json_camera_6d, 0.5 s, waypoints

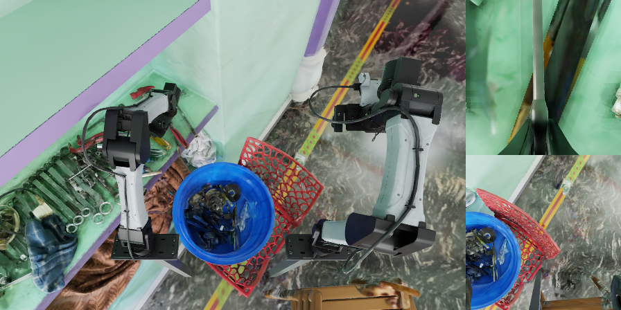R 326 -88 698, -1 2 100, 100 2 1, 98. L -312 -92 1011, -51 32 80, 29 -81 51, 12. Camera 868, 1 -49 -87
{"right": {"position": [0.326, -0.088, 0.698], "rotation": [0.017, -1.000, 0.018, 1.000, 0.018, 0.010], "gripper": 0.098}, "left": {"position": [-0.312, -0.092, 1.011], "rotation": [-0.812, -0.489, -0.319, 0.290, -0.812, 0.506], "gripper": 0.012}}

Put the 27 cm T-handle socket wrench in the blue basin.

{"right": {"position": [0.326, -0.089, 0.698], "rotation": [0.018, -1.000, 0.016, 1.000, 0.018, 0.011], "gripper": 0.098}, "left": {"position": [-0.261, -0.106, 0.970], "rotation": [-0.682, -0.611, -0.401, 0.422, -0.777, 0.467], "gripper": 0.000}}
